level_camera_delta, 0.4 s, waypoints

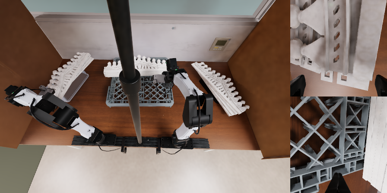R 138 698 536, -14 86 49, -4 -50 87, 0. L -604 699 336, -20 94 28, 97 24 -10, 77. Camera 863, 0 86 50, 100 0 0

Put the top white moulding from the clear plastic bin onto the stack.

R500500500500500500500 L515488502498501504501
